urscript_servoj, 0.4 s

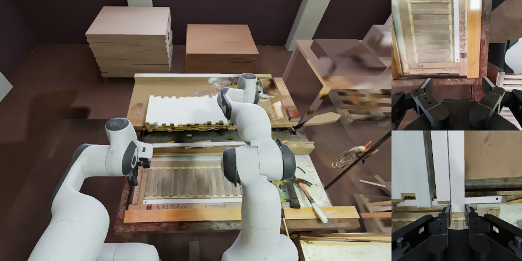R joints 13 29 -21 -89 11 115 -55, 685 -276 243, 0 0 -100, -1 -100 0, 22. L joints -1 -40 0 -153 0 112 44, 328 225 315, -2 0 -100, -100 0 2, 85. Camera -87 0 1126, 63 -3 -78, -3 -100 2
servoj([0.2330, 0.5029, -0.3735, -1.5457, 0.1994, 2.0075, -0.9615]) # right
rq_move(190) # right
servoj([-0.0137, -0.7012, -0.0049, -2.6668, 0.0027, 1.9472, 0.7693]) # left
rq_move(0) # left

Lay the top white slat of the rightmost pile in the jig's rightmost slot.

servoj([0.2357, 0.4709, -0.3764, -1.5653, 0.1871, 1.9973, -0.9600]) # right
rq_move(224) # right
